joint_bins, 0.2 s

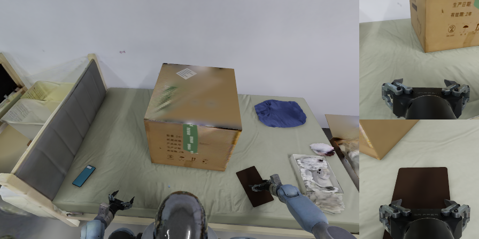R joints -116 -6 51 88 76 -14 -20, 475 -494 23, 53 23 -82, 40 -92 0, 103. L joints 110 -77 -72 -137 -17 32 39, 309 328 115, 80 -21 -56, -27 -96 -4, 103. Camera -90 6 1241, 67 3 -74, 7 -100 2

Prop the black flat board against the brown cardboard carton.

126 121 129 126 134 128 127 255 128 128 128 128 128 128 128 255
